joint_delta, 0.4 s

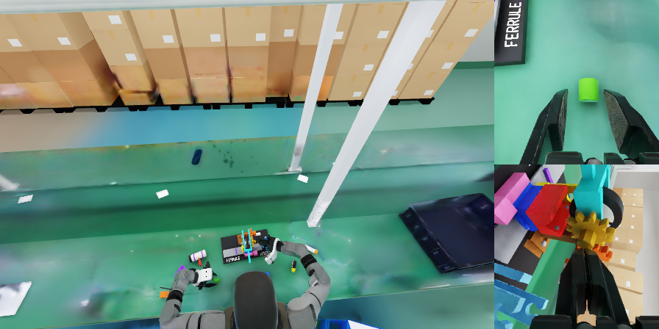R joints -45 -47 42 26 -46 -45 -3, 332 -45 114, 41 85 -34, 13 31 94, 0. L joints -16 62 -31 23 -19 -24 -67, 194 176 20, 2 -72 -70, -100 -2 0, 35. Camera -47 25 1129, 66 -4 -75, -7 -100 -1

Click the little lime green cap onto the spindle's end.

L497489491504512499504465
